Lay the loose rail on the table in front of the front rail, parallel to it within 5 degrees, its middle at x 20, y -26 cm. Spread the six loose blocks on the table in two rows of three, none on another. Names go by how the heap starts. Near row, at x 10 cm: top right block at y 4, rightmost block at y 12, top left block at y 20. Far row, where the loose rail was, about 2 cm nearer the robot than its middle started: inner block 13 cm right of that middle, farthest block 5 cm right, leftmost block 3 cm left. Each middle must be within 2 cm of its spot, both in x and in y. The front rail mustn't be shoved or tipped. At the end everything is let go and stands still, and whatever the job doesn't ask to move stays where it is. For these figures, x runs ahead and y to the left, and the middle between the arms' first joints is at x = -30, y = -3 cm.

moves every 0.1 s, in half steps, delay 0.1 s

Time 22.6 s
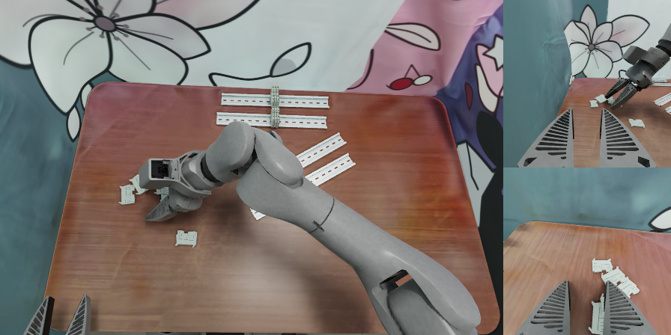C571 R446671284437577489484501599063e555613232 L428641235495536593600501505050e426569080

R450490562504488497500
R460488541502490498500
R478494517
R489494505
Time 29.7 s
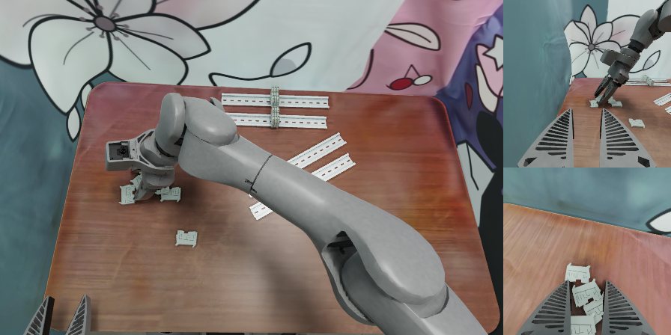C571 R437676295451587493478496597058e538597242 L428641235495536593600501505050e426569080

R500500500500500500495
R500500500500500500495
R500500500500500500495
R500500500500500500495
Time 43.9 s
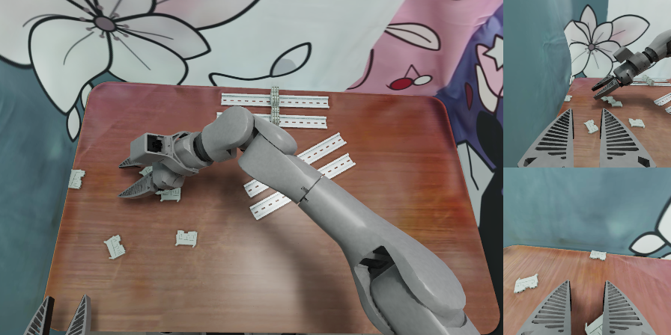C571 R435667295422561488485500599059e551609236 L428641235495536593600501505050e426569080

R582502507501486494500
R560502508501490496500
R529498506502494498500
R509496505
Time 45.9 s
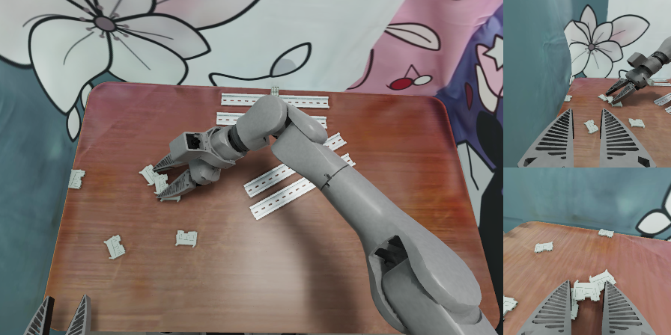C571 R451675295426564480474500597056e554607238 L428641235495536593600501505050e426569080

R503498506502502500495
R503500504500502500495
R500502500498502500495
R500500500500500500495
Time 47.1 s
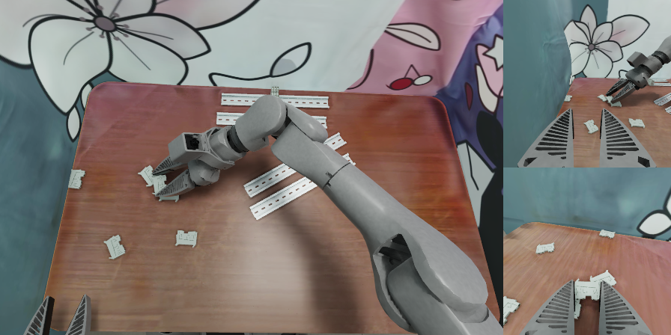C571 R451673295426564480474500597045e556606239 L428641235495536593600501505050e426569080

R499470504
R499478504
R500486502e513488508
R500490502e511490507
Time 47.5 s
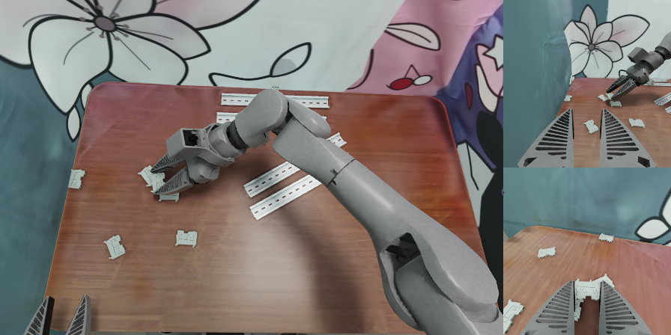C571 R451669295426564480474500597045e558605240 L428641235495536593600501505050e426569080

R501492506
R498494504
R498496502
R498496500
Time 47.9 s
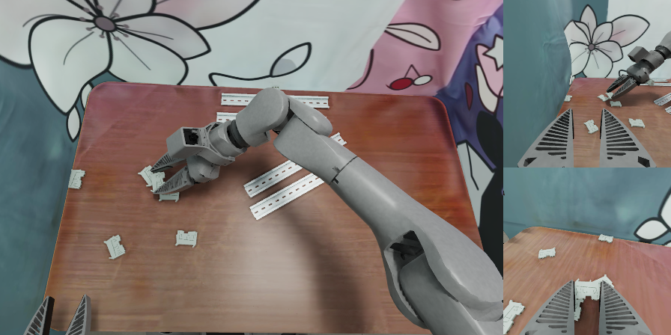C571 R451669296426565480475500597045e559604240 L428641235495536593600501505050e426569080

R498496500
hold
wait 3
R494498503500508500500
R487498506500518500500
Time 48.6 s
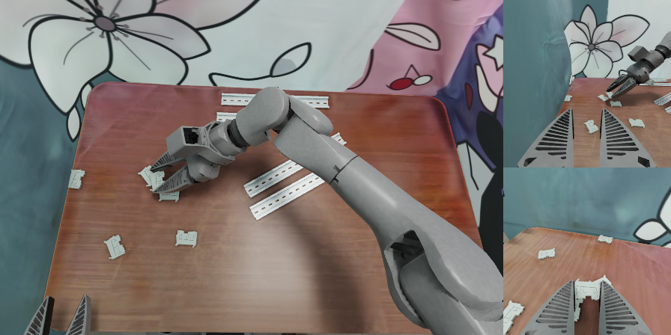C571 R451668296426564481475500597045e560604240 L428641235495536593600501505050e426569080

R485500510498530500500
R484502512498538500500
R482504512498542498500
R480508512498544498500
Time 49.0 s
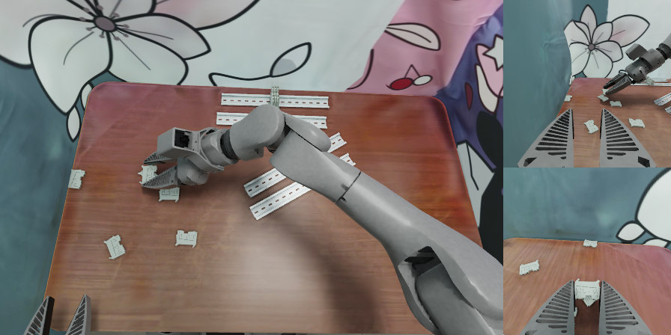C571 R446666299423563499498499600045e565608237 L428641235495536593600501505050e426569080

R476512511498546498500
R475518509496546499500
R467520504496544499500
R463522503496542499500
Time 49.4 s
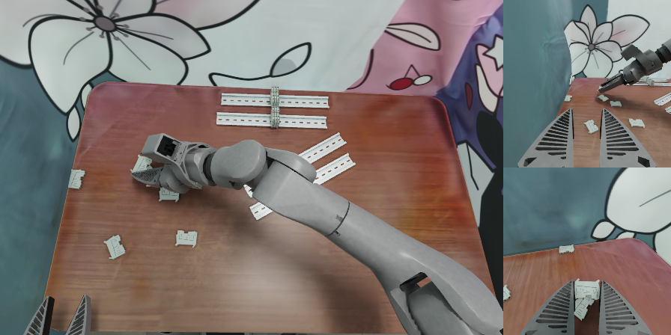C571 R441666305427564525531499595045e563616230 L428641235495536593600501505050e426569080

R462522499496538499500
R464524497496534501500e419542441
R473530492498522502500e444532452
R485540490498512500500
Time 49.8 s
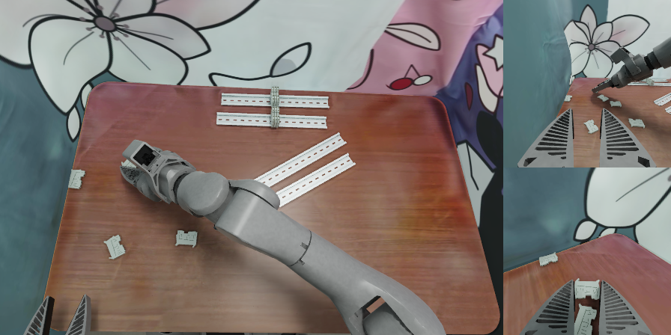C571 R435670308436564543555500584045e551624221 L428641235495536593600501505050e426569080

R496532498498506500500
R498524498
R502516500
R500512498
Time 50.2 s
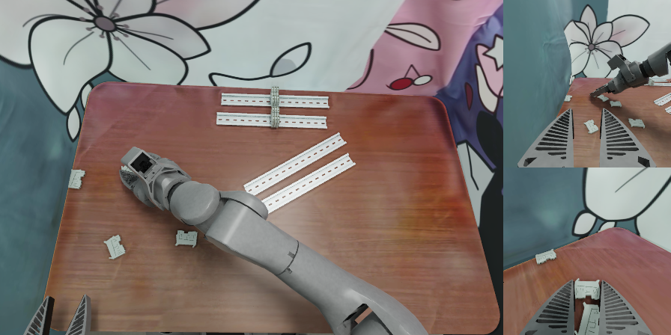C571 R433675307437564545558501581045e547626217 L428641235495536593600501505050e426569080

R502508500500500498514
R502506498500500498513
R502504500500500500508
R502504500
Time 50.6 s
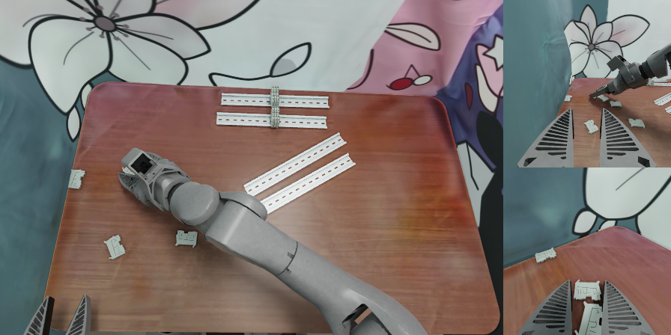C571 R433675307437564544558501581056e547626217 L428641235495536593600501505050e426569080

R502504500
R502504500
hold
hold
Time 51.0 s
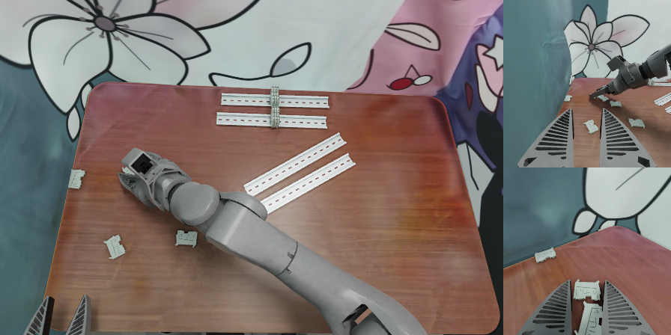C571 R433676307437564545558501581056e547626216 L428641235495536593600501505050e426569080

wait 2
R506480497502504500500
R513458494504508502500
R533466478505522507496
R551488464509534511500
R544508453505528511495
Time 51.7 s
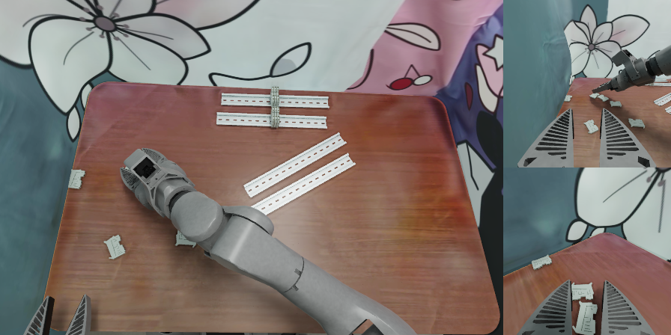C571 R438669306441560555567498574054e548630210 L428641235495536593600501505050e426569080

R535510464503522508500
R522504487501514504500
R507502495
R503496504
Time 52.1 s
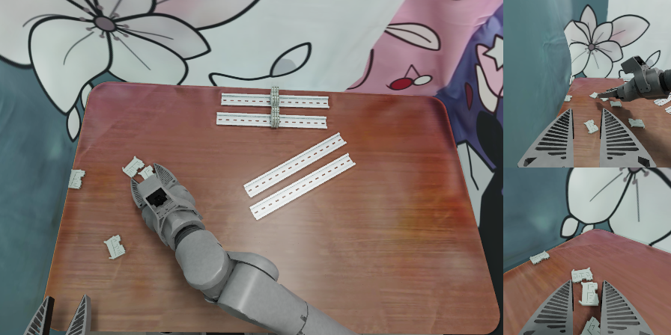C571 R444671300446556563576500565051e550636195 L428641235495536593600501505050e426569080

R503494506
R503494506
R503496504
R502496502
hold
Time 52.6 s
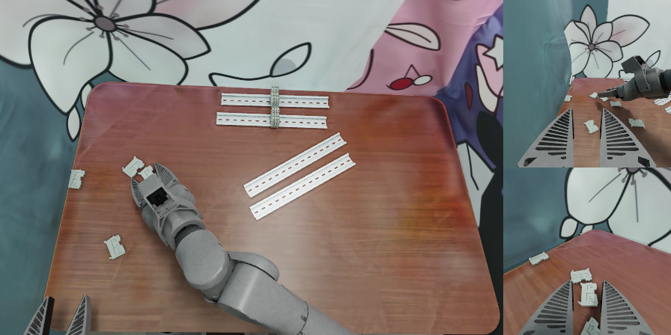C571 R444670301446556563577500564051e550636195 L428641235495536593600501505050e426569080

hold
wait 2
R500514500
R500528500
R498534498500498498500
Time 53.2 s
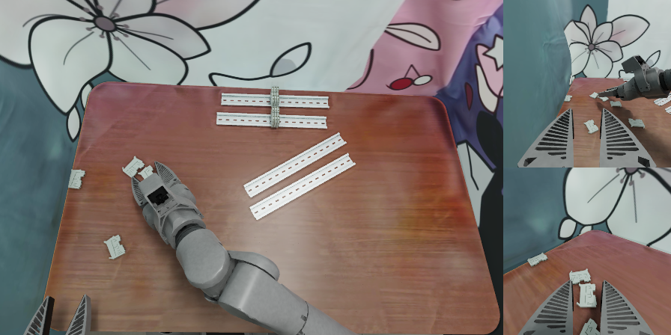C571 R444671301447555564577501564051e550636195 L428641235495536593600501505050e426569080

R498530498
R500520498
R500512498
R498508498500498500495
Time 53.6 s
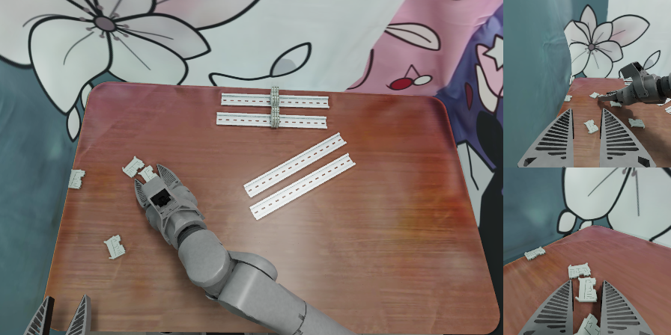C571 R444676301447556564577500564051e551636195 L428641235495536593600501505050e426569080

R499508496500498500495
R498504498500498500495
R498504498500500500495
R499504496500500500495
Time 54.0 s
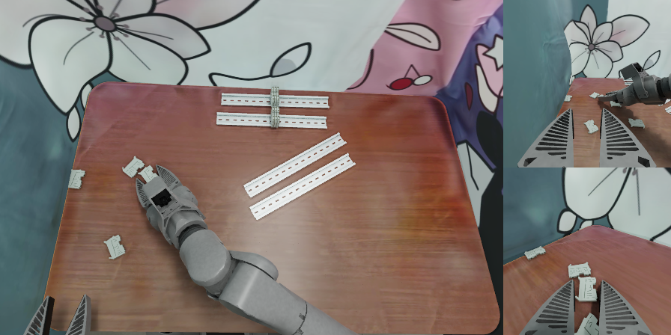C571 R444676301446556563576500565043e552636195 L428641235495536593600501505050e426569080

R499504496500500500495
R497504496500498498495
R499502496500498500495
R500502498500500500495
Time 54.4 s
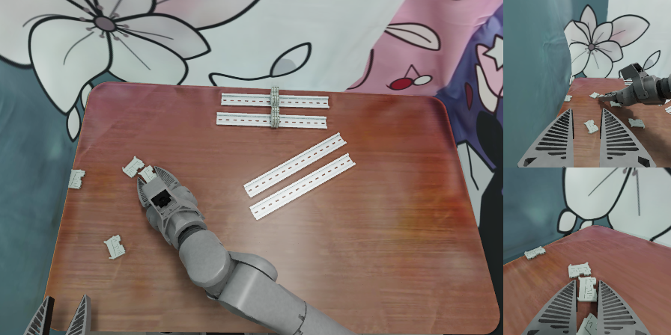C571 R444676301446555564576500565035e552636194 L428641235495536593600501505050e426569080

R500502500500500500495
R500502500500500500495
R502502500500500500495
R500502500500500500495
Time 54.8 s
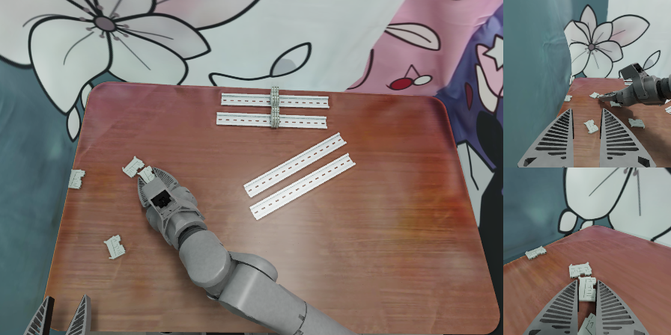C571 R444676301446555563576500565030e552636194 L428641235495536593600501505050e426569080

R500502500500500500495
R500494500500500500508
R500486498
R500474500
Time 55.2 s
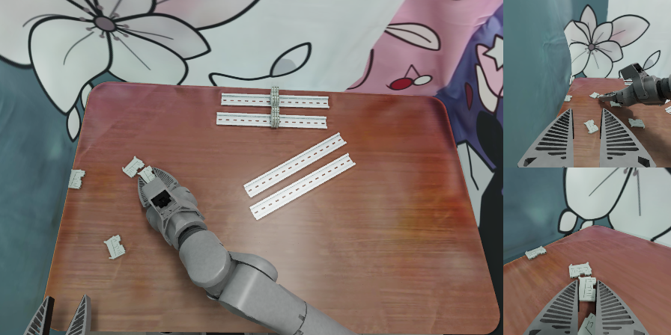C571 R444676301446556563576500565030e552636195 L428641235495536593600501505050e426569080

R499464504
R499468504
R499474504
R499482506
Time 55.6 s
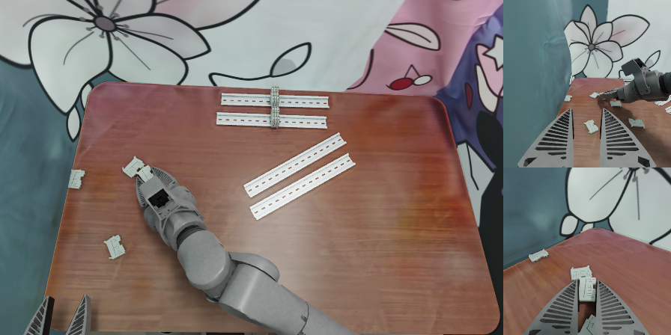C571 R444672300446556563576500565030e551636195 L428641235495536593600501505050e426569080

R499486506
R499490506
R499492506
R499492506
R499492504
R499494504
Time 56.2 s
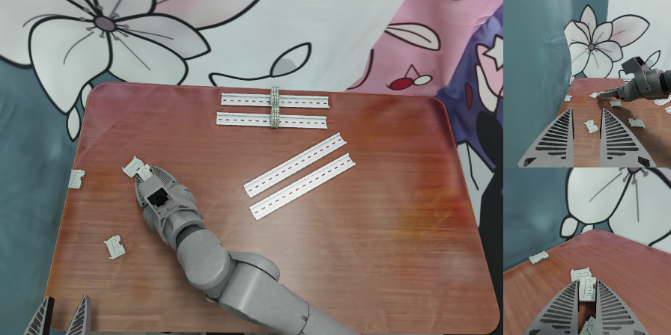C571 R444671301446556563576500565030e551636195 L428641235495536593600501505050e426569080

R500494502
hold
hold
hold
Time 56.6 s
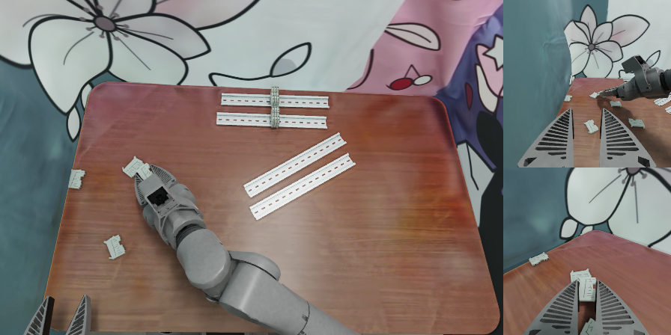C571 R444670301446555563576500565030e551636196 L428641235495536593600501505050e426569080

hold
R480496501500488498500
R457490503500478498500
R431490505500464498500
R412490507500454498500
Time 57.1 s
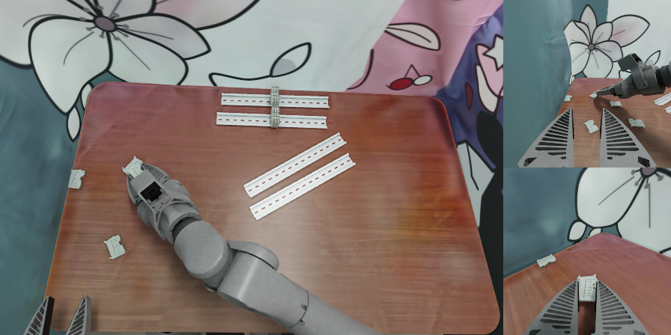C571 R437669300439556556568501573030e551633202 L428641235495536593600501505050e426569080

R421494518502456498500
R430502523504462501500
R453516522504478501500
R467522518502490500500
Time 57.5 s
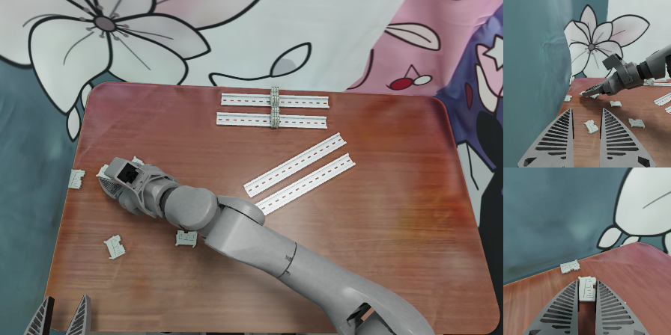C571 R422671301426556536544501590030e549625218 L428641235495536593600501505050e426569080

R481524504
R494518501
R498514498
R499512496
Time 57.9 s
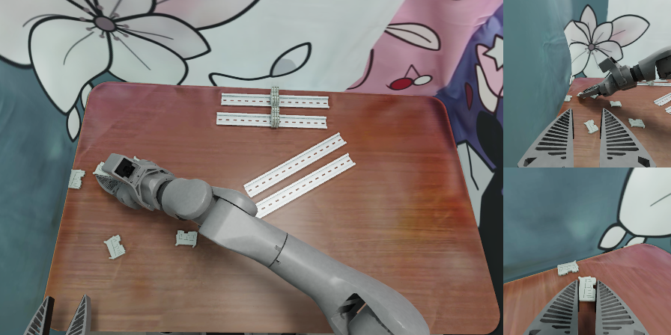C571 R419674303424556534542501591030e547623220 L428641235495536593600501505050e426569080

R499508494502500498518
R499508494502500498518
R499508494500498498510
R501508496
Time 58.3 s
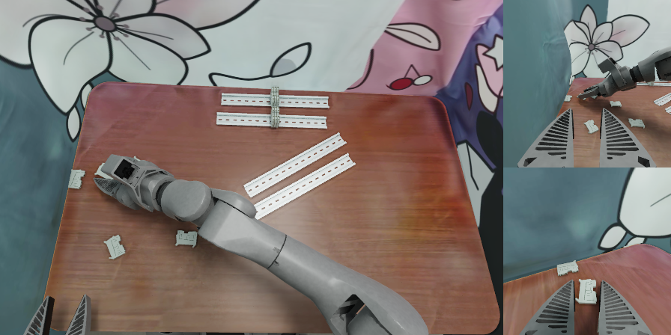C571 R418674303425556535542500591045e547624220 L428641235495536593600501505050e426569080

R501506496
R501506496
R501504496
R500504498
